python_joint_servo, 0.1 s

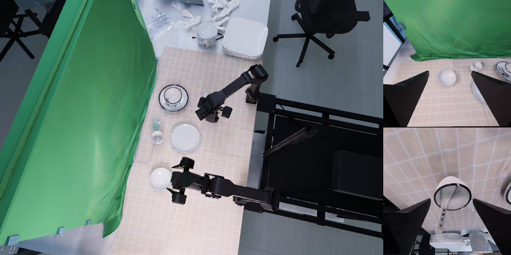R joints 40 100 74 -77 11 -37, 218 -158 88, -4 -29 -95, 98 -19 1, 85. L joints -1 72 83 -49 1 1, 357 290 315, 78 -3 -63, -4 -100 0, 86. Camera 258 353 1322, 5 -29 -96, -98 -19 0
right.servo_j([0.702, 1.745, 1.291, -1.348, 0.194, -0.647])
right.gripper.move(0.085)
left.servo_j([-0.020, 1.260, 1.444, -0.862, 0.020, 0.014])
left.gripper.move(0.086)

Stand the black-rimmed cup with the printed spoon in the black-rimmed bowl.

right.servo_j([0.696, 1.747, 1.257, -1.307, 0.195, -0.649])
right.gripper.move(0.086)
